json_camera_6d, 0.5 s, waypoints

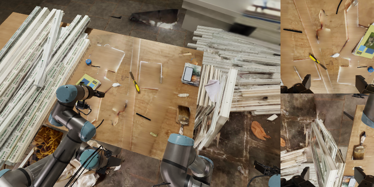R 634 364 759, 10 -1 100, -97 -23 9, 88. L -275 -11 928, 13 -4 99, -96 -26 11, 87. Camera 1358, 0 -43 -90
{"right": {"position": [0.634, 0.364, 0.759], "rotation": [-0.226, 0.974, 0.035, -0.969, -0.228, 0.091], "gripper": 0.088}, "left": {"position": [-0.275, -0.011, 0.928], "rotation": [-0.251, 0.966, 0.070, -0.960, -0.257, 0.113], "gripper": 0.087}}

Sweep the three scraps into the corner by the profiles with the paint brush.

{"right": {"position": [0.641, 0.390, 0.741], "rotation": [-0.224, 0.972, 0.072, -0.967, -0.231, 0.105], "gripper": 0.088}, "left": {"position": [-0.275, -0.011, 0.928], "rotation": [-0.251, 0.966, 0.070, -0.960, -0.257, 0.113], "gripper": 0.088}}
